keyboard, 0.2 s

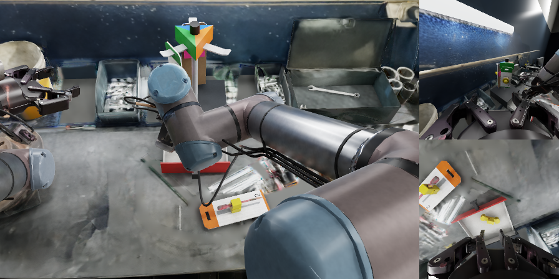R -33 739 558, 9 94 34, -92 -5 38, 40. L -299 561 565, 59 35 73, 77 0 -63, 87. Camera 847, 3 81 59, 100 -3 0

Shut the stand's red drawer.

R> d4 f11 s20 i3 q6 l1
